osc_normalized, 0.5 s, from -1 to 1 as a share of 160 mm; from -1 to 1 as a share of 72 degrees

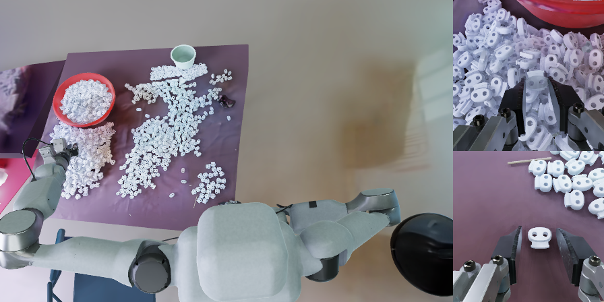R 192 51 13, 31 64 -71, 90 -44 0, 36. L 506 666 54, 63 11 -77, 17 -99 0, 21. Camera 34 19 1345, 29 -1 -96, -7 -100 -1

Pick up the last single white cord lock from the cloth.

[0.000, 0.000, 0.000, 0.000, 0.000, 0.000, 0.78, -0.003, 0.001, -0.001, 0.000, 0.000, 0.000, 0.34]
